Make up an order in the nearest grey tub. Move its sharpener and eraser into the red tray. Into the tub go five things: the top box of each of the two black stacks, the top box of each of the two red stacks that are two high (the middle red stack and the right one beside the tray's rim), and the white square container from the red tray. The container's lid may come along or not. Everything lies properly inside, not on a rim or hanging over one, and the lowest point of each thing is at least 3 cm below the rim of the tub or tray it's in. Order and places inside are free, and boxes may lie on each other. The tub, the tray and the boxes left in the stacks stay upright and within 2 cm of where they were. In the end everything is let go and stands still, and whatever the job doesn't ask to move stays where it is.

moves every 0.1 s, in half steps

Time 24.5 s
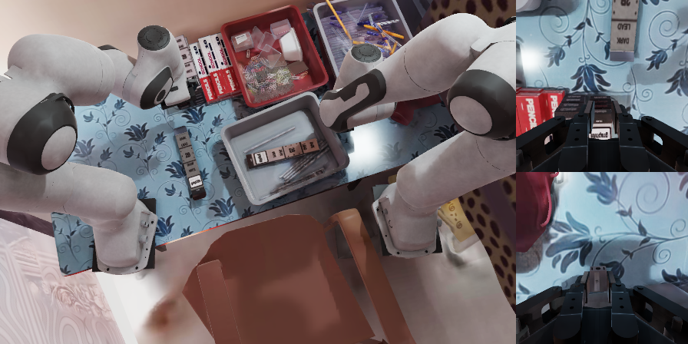C571 R554791382495599490531492405020e592638331 L438778397497600508406500466017e405636317

R502402519 L506546501496498499479
R499398520 L505540503498498500488
R500406518 L505534505
R479422536504488501490 L505534507
R461442553502474500490 L505536507
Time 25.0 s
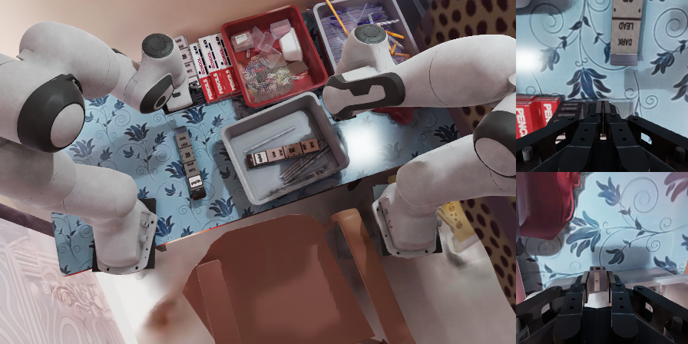C571 R552777385495600492533494406020e599637316 L438785397497600508406500466001e407637324

R463462547500474500490 L505528507
R453480555498468500490 L505520507
R445494561498464500490 L506512508
R445500561496466499490 L506506510
R435504567494462499490 L504502517
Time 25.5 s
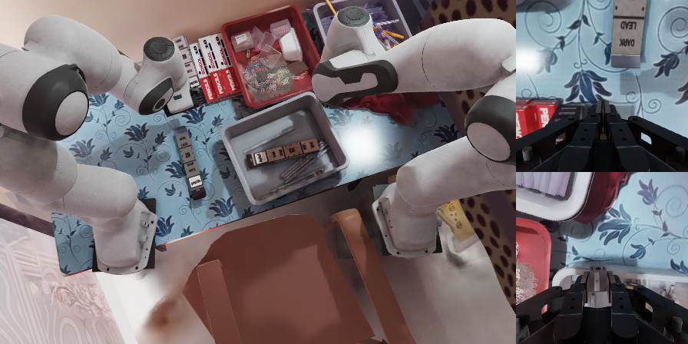C571 R543773394496600493551496414020e596637323 L438788397497600508406500465001e407638329

R431506570494460499490 L499502520
R435504567494462499490 L496502520
R431504570496462499490 L492502519
R428504572496460499490 L490502518
R432504565496464499490 L490500518
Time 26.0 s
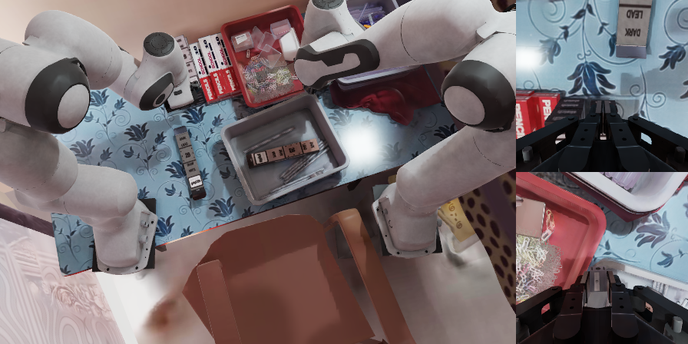C571 R532774405499600492570495428020e590639337 L438788401498600508406501465001e407638331

R427502568496462499490 L490500518
R425502569496458499490 L487500520
R430502564496462499490 L486502517
R427508568496458501490 L487502513
R425516569496454499490 L487500513
